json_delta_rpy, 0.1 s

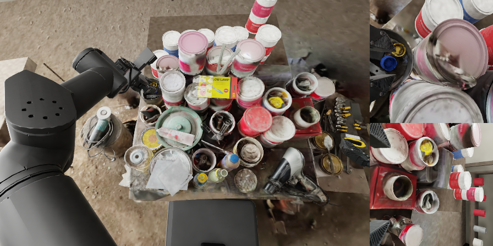R 378 -324 320, 79 23 -57, 29 -96 1, 108. L 592 385 158, 38 -27 -88, -71 -70 -9, 39. Camera 171 204 845, 35 2 -94, 9 -100 1

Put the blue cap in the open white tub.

{"left": {"position": {"x": 0.2, "y": -0.6, "z": -2.0}, "rotation": {"roll": 1.3, "pitch": 1.5, "yaw": -2.4}, "grip": 0.37}}
